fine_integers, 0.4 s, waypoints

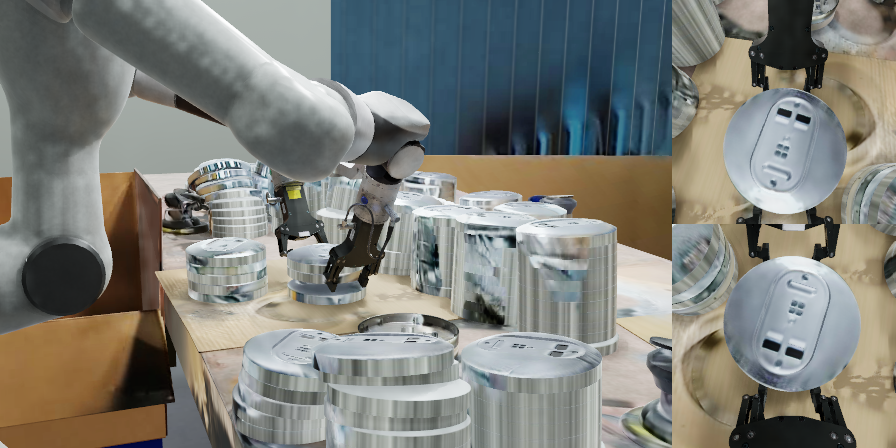R 427 -8 47, -4 47 -88, 100 9 0, 50. L 414 144 48, 5 -48 -88, -99 -11 0, 51. Camera -79 -1098 385, 40 90 -20, 91 -40 0
42664,-773,4694,-18466,-20201,-4645,5031,41382,14409,4783,20531,-18377,5263,5074

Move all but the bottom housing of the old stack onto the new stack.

42552,-77,8216,-18268,-20180,-4802,4788,41257,13746,8210,20318,-18352,5358,4830
